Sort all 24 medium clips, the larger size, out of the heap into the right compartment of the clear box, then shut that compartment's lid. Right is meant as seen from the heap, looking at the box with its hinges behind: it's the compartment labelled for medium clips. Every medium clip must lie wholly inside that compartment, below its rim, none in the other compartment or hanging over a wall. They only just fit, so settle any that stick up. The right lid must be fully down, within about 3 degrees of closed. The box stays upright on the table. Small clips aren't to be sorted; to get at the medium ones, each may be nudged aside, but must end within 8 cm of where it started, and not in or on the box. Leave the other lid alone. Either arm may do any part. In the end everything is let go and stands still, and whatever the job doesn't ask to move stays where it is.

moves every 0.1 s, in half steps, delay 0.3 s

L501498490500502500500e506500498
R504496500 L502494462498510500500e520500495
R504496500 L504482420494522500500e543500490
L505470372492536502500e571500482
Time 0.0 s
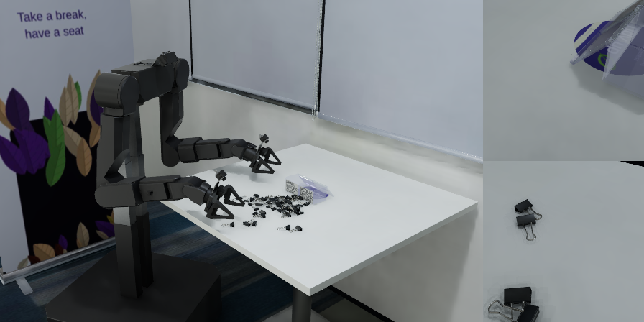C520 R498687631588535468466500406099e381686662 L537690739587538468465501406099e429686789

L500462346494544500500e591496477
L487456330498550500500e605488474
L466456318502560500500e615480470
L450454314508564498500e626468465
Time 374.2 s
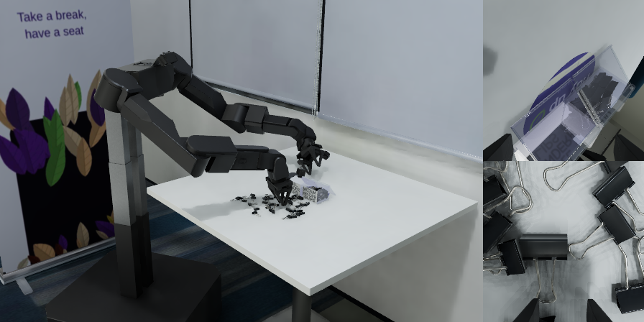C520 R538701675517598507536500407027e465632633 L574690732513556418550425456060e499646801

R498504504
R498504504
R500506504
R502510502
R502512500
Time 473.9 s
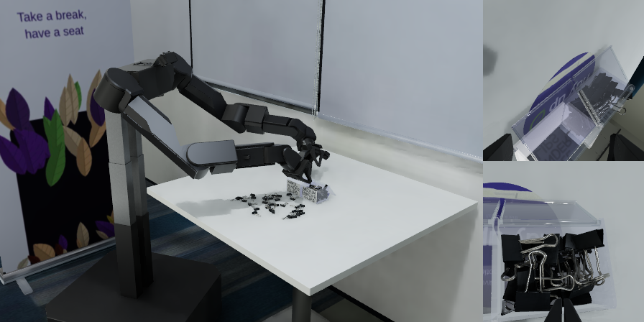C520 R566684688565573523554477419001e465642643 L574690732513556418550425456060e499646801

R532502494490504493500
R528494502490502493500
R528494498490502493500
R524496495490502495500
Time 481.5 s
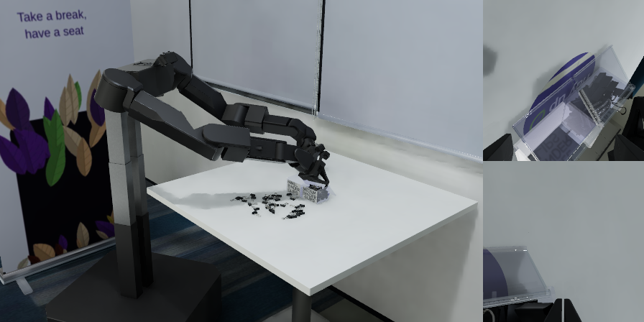C520 R581686688574566511546461420001e476630657 L574690732513556418550425456060e499646801

R488514507
R485518511
R481514517
R482512509
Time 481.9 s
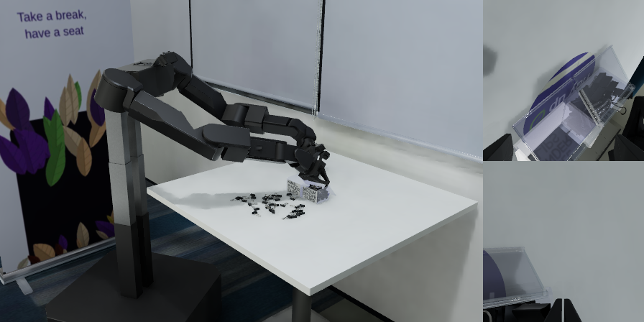C520 R581686688575566511545461420001e476630657 L574690732513556418550425456060e499646801

R484510507
R484510509
R484512509
R486512507
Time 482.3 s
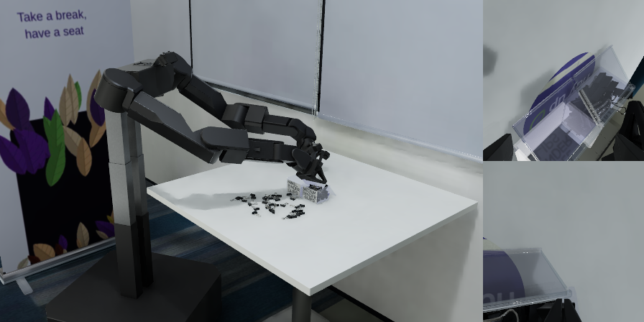C520 R579686691575566511546462420001e474633656 L574690732513556418550425456060e499646801

R486512505
R484512507
R486514505
R488510503e497498490
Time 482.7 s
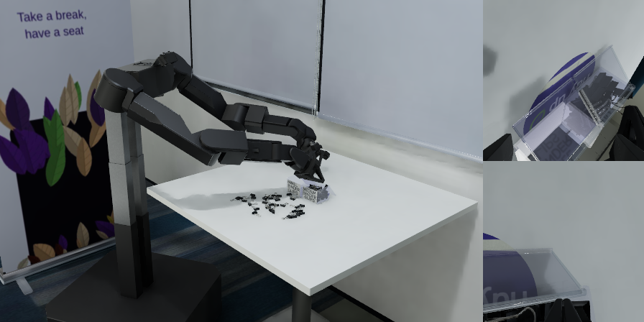C520 R577686693575566512546462420001e473634655 L574690732513556418550425456060e499646801

R488502499e499496488
R492500496
R498496496
hold
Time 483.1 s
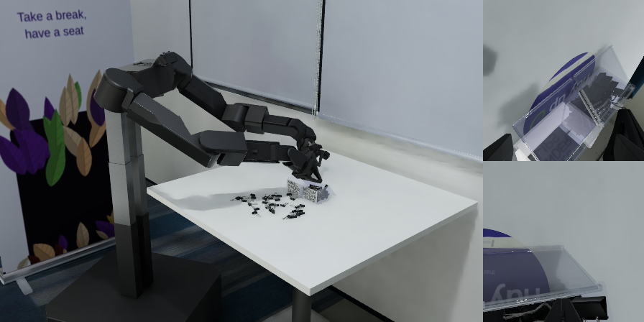C520 R575688695574566512546463419001e473635655 L574690732513556418550425456060e499646801

hold
R500500494
R500502494
R500502494
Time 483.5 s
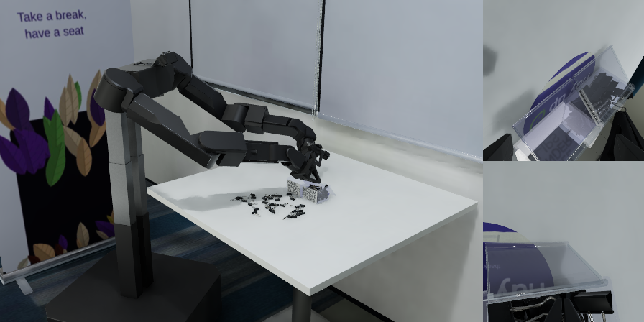C520 R574688695574566512547463420001e473635654 L574690732513556418550425456060e499646801

R500502496
hold
hold
hold
R504496498
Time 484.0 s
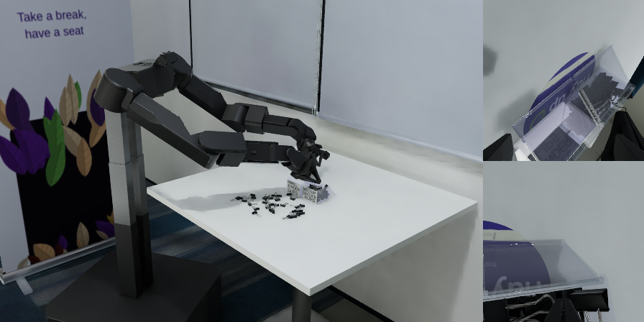C520 R574688694574566511546462420001e473635653 L574690732513556418550425456060e499646801

R510492493
R513490489
R517486487
R517488489
R518492491
R516494495
R516494493
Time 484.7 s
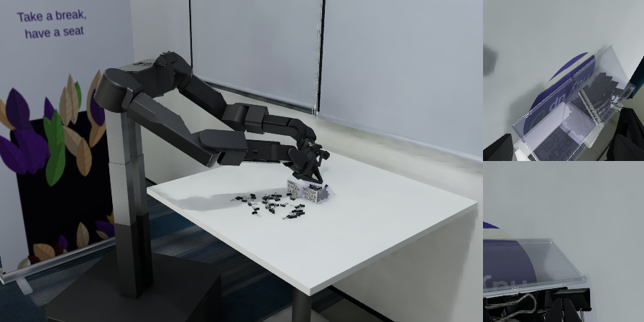C520 R576687691574566510546461421001e473633653 L574690732513556418550425456060e499646801

R514496495
R512496495
R510498499
R510498499
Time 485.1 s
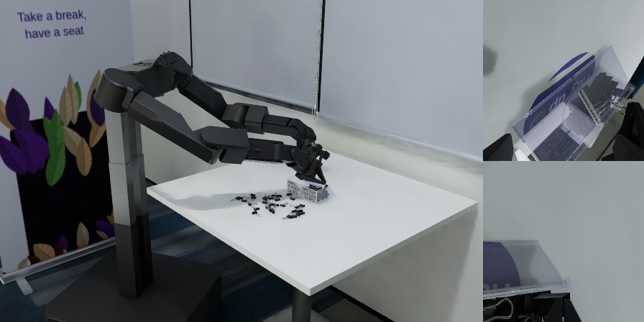C520 R579686689574566510547460421001e475631654 L574690732513556418550425456060e499646801

R508496502
R504494504
R502494508
R503494510
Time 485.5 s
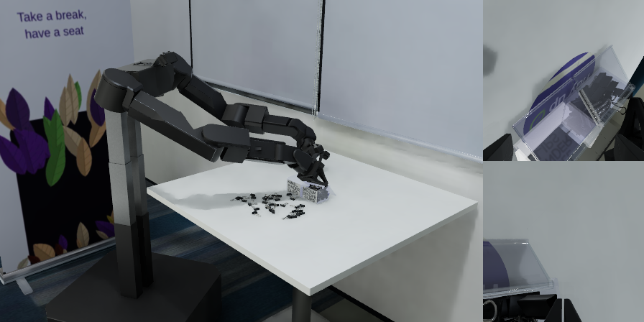C520 R580687687574567510546460421001e476630656 L574690732513556418550425456060e499646801

R503500510
R502504508
R502508508
R502512504
R500508504
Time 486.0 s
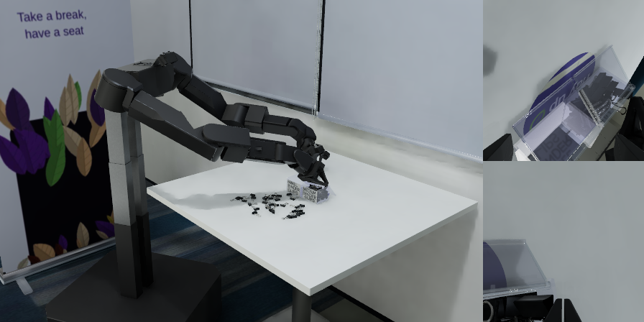C520 R580687687574566510546461420001e476629656 L574690732513556418550425456060e499646801

R498506504
R498504504
R498504504
R498504504
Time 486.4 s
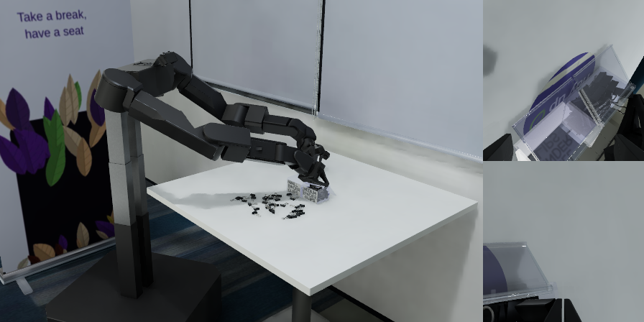C520 R581688687575566511546461420001e476629657 L574690732513556418550425456060e499646801

R498504504
R500504504
hold
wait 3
R498500502
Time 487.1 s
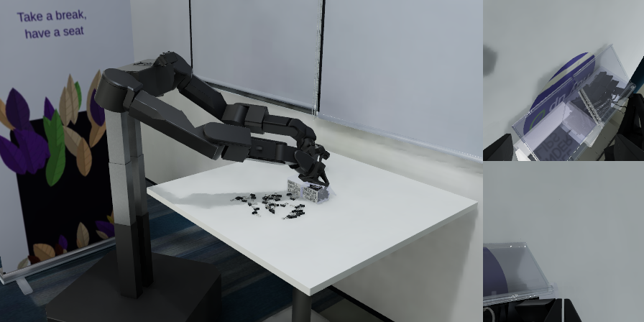C520 R581688688574566510546461420001e477629658 L574690732513556418550425456060e499646801

R498502502500502500500
R498500504
R496502508
R495502512
R493506512
R493506510
R492506508
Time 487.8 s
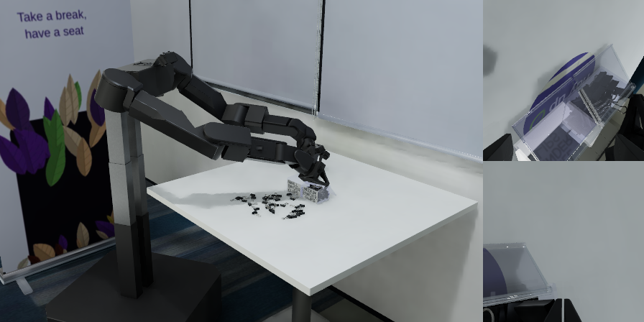C520 R581687688574566510545461420001e476629658 L574690732513556418550425456060e499646801

R490508509
R489508511
R487508513
R486510509
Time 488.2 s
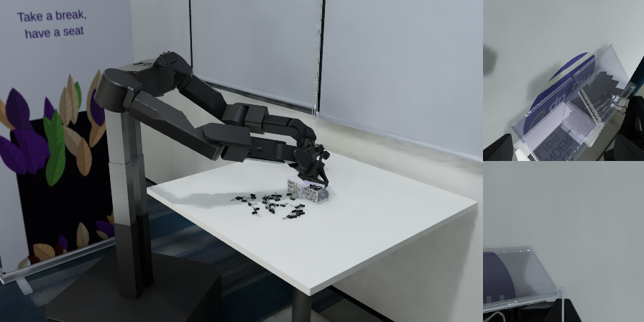C520 R581687690575566510545461420001e476630658 L574690732513556418550425456060e499646801

R486510505
R486510505
R486510503
R486512503
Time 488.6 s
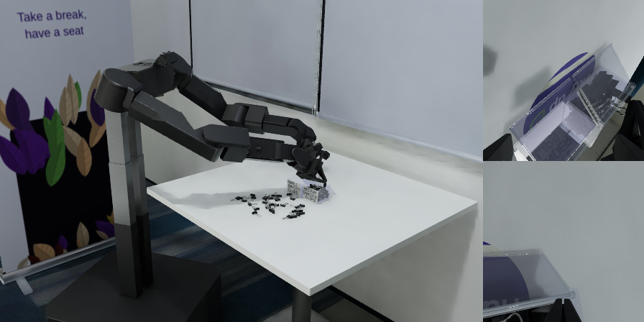C520 R579686693575566511545461420001e476631658 L574690732513556418550425456060e499646801

R488512499
R492512496
R494510492e500498492
R494510492
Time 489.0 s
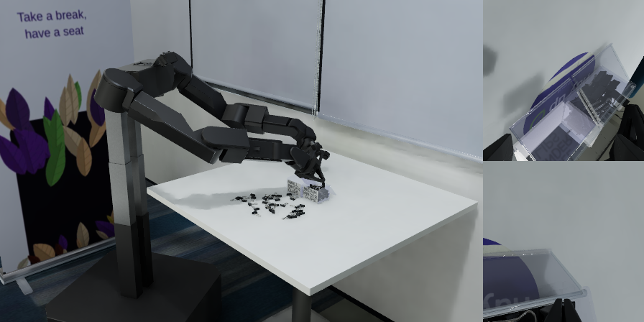C520 R578686694575565511545461420001e475632657 L574690732513556418550425456060e499646801

R495510490
R495508488
R495508490
R495508490
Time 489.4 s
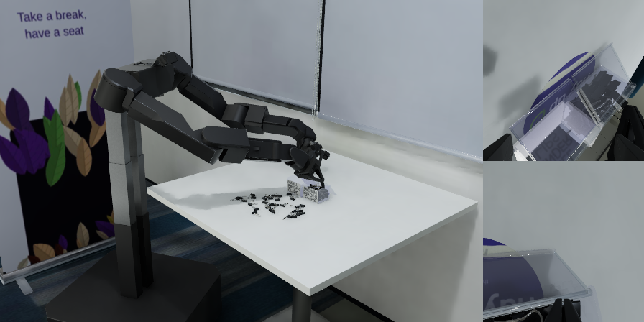C520 R578687695575565511545461420001e475632657 L574690732513556418550425456060e499646801

R496508496
R496508498
R498508498
R498508498
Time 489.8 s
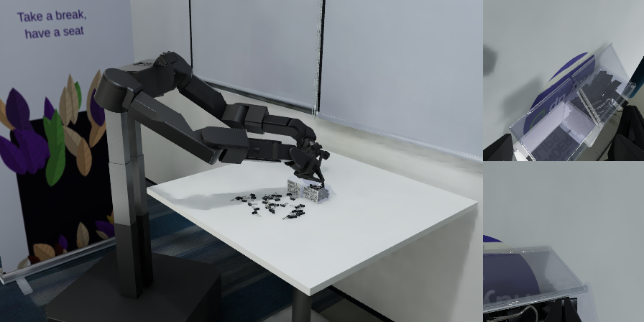C520 R577687694575565511545461420001e475632656 L574690732513556418550425456060e499646801

R498506498
R498506498
R498506498
R498506498
R498506498
R498506498
R502506494
R504506492
R505506488
R507506484
R507506482
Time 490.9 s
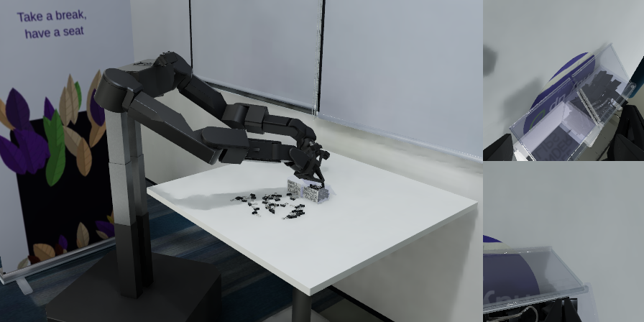C520 R578687694575565511545461420001e475632656 L574690732513556418550425456060e499646801

R507506482
R507508482
R507506480
R505508482
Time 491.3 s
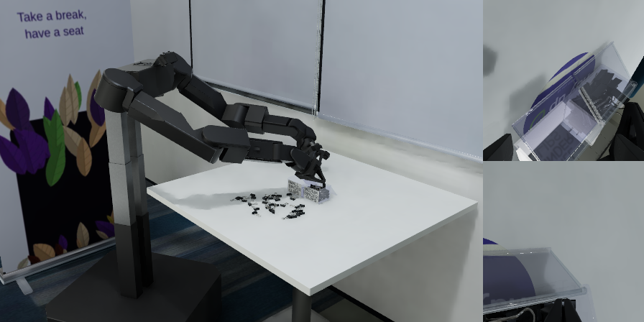C520 R579687693575564512546461420001e475631657 L574690732513556418550425456060e499646801

R503510482
R503512484
R501514484
R499516484
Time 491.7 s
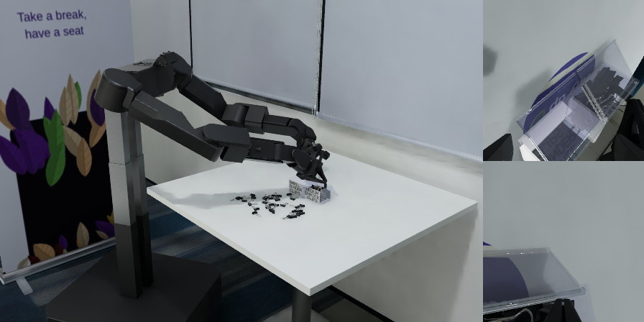C520 R580687692576564512546461420001e476630658 L574690732513556418550425456060e499646801

R499518486
R497518486
R495518486
R493516486
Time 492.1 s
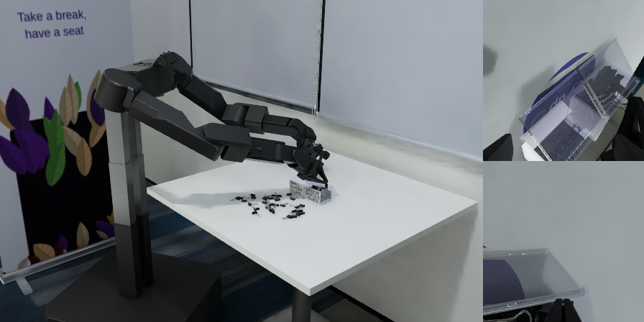C520 R581687692576564512546461420001e476629659 L574690732513556418550425456060e499646801

R495516486
R495516488
R495516486
R495516486
R495516486
R495516486
R495516486
R491518486
R487518487
R485520485498500506500
R483522487
R481522487498502506500
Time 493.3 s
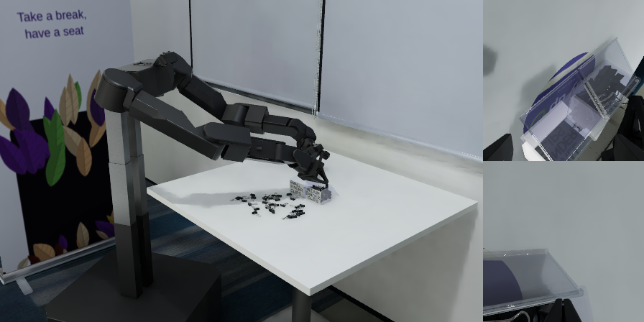C520 R581687691576564511545461420001e476629659 L574690732513556418550425456060e499646801

R481524489498502506500
R483524491
R487522491
R487522491
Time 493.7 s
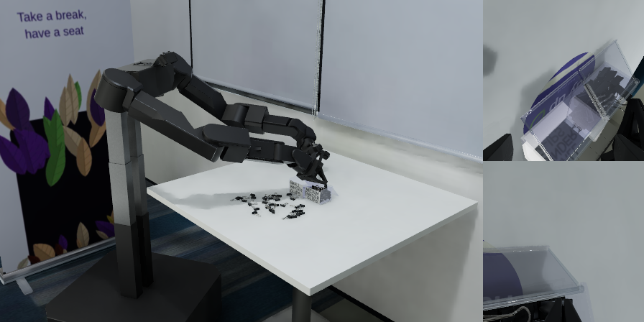C520 R579687691575565511546461420001e476630657 L574690732513556418550425456060e499646801

R487522491
R489524491
R489522491
R489522491
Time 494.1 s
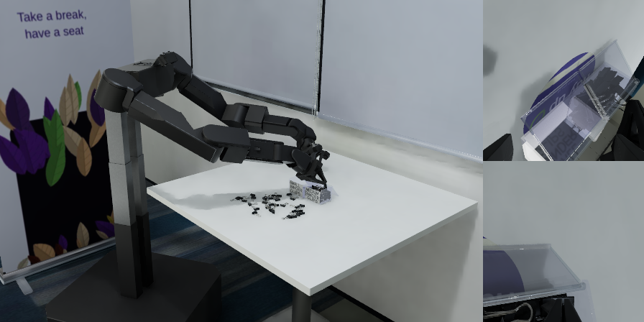C520 R579687691575565511546461420001e475630656 L574690732513556418550425456060e499646801

R489524491
R489518491
R489512491
R490506493
R492500494
R494500494
R498500496
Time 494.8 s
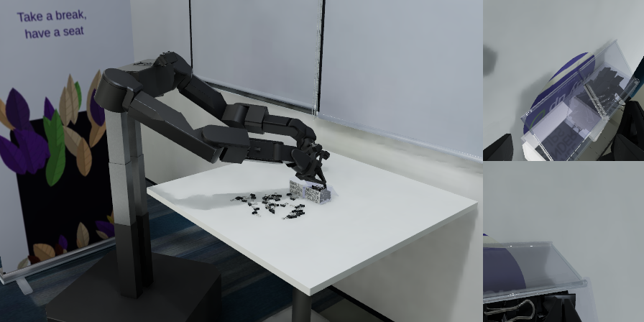C520 R578687691574566511546461420001e475631655 L574690732513556418550425456060e499646801

R496496506
R501480518
R503468526502496494500
R502468530502494494500
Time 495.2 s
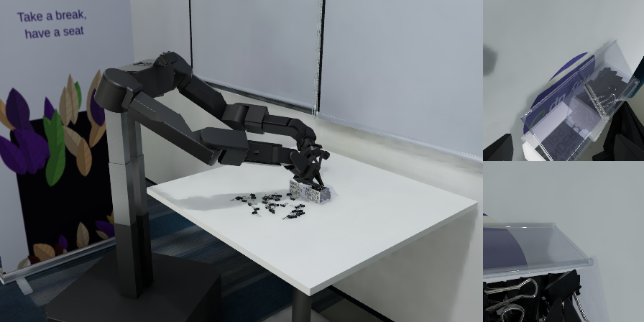C520 R576691688572569509546462420001e474632654 L574690732513556418550425456060e499646801

R501476526502494494500
R503482522502496494500
R507484518502498494500
R509484516
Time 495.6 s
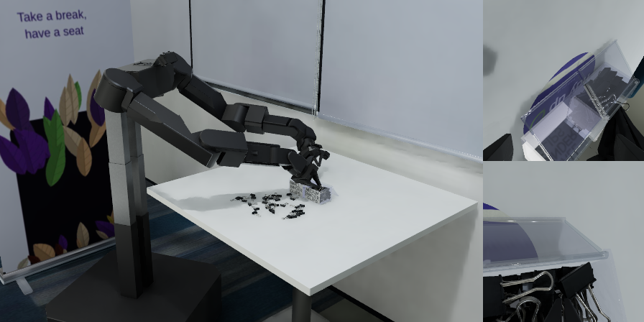C520 R574691691572569510547463420001e473634653 L574690732513556418550425456060e499646801

R507488516
R507490514
R507490512e508488508
R507490510e508488506
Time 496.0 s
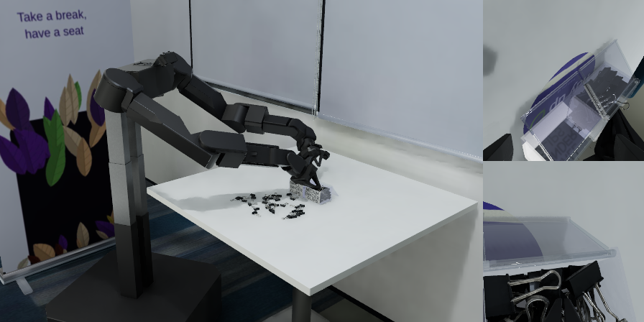C520 R574692691572568510546463419001e473634653 L574690732513556418550425456060e499646801

R507486510
R507486512
R507486512
R507486512
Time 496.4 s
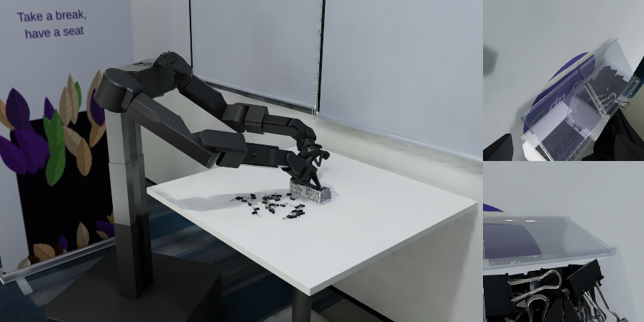C520 R574692691573567510546463419001e473634653 L574690732513556418550425456060e499646801

R507488510
R507488510
R504488508
R504488506
R502490508
R502494508
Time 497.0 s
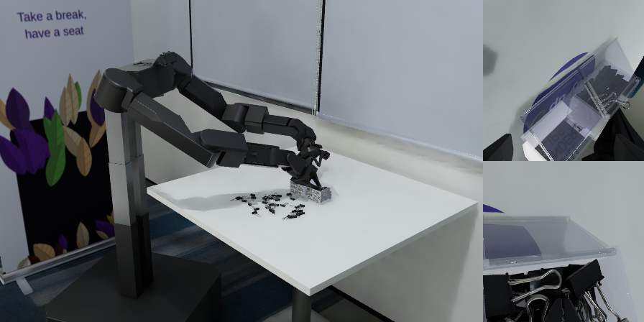C520 R574692691573568510546462420001e473633654 L574690732513556418550425456060e499646801

R500496506
R500496504
R500496502
R502496502
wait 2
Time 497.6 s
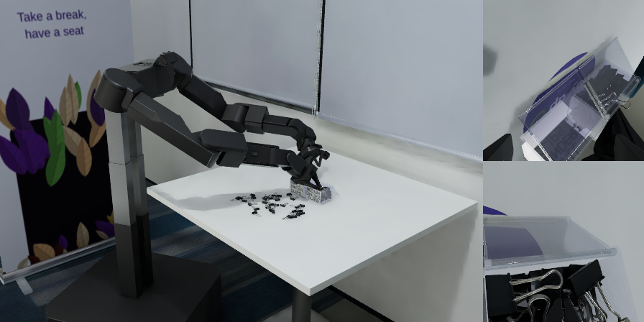C520 R574692692573567511546462420001e474633654 L574690732513556418550425456060e499646801

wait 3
R502504498
R502510498
R502514496
R502516494
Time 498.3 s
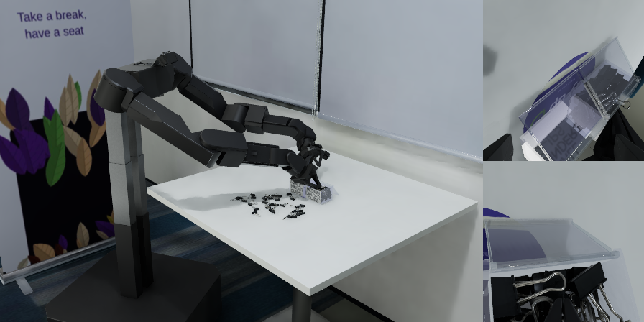C520 R574692693573567511547462420001e474633654 L574690732513556418550425456060e499646801

R502512492
R500508492
R499506490
R500506492
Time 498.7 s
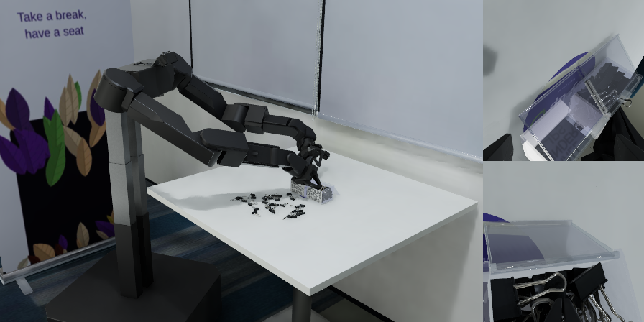C520 R575692693574566512546462420001e474633655 L574690732513556418550425456060e499646801

R500506492
R498508492
R498506492
R498506492
R498506494
R500506496
R500504496
R498506494
R498504496
R498504498
R498504498
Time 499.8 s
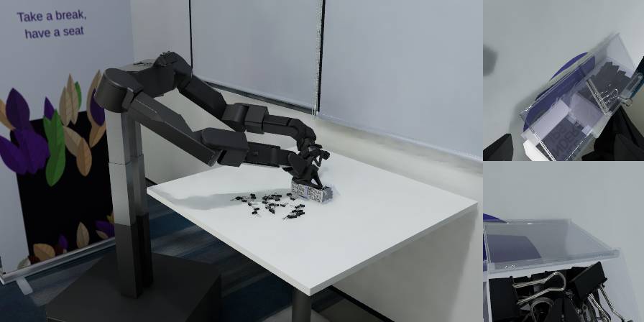C520 R576692693574566511546462420001e474633656 L574690732513556418550425456060e499646801

R498504498
R498504498
R498504498
R492504500
R488504501
R484504501
R482504503
R482504505
R482504507
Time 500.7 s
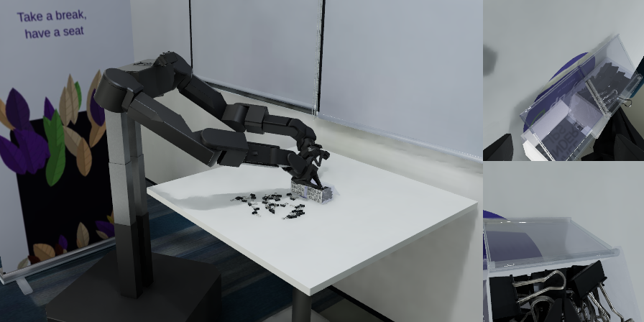C520 R575692692574567510546462420001e474633655 L574690732513556418550425456060e499646801

R480506507
R480506509
R480506509
R480506509
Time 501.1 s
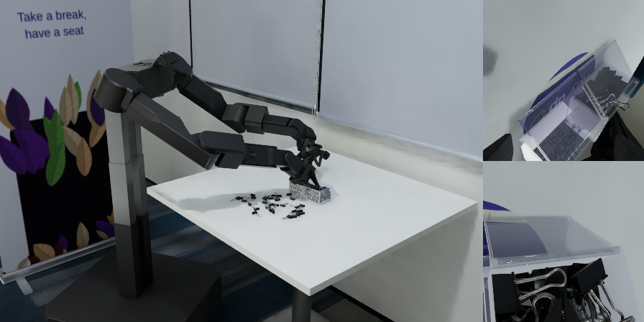C520 R573692692574567510545461420001e472635652 L574690732513556418550425456060e499646801

R484506509
R488506507
R492506506
R492506506
